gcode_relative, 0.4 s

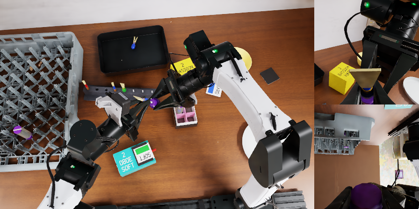R 287 1 241, -22 83 -52, -97 -26 1, 29. L 275 33 280, 64 -76 -8, -73 -64 25, 13. Camera 21 11 915, 36 -2 -93, -8 -100 -1

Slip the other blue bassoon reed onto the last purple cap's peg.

T1 G91 G1 X0.0 Y0.0 Z0.0 A0.0 B0.0 C0.0 S0.0
T2 G91 G1 X0.2 Y-2.2 Z-3.3 A0.0 B0.0 C0.0 S0.0
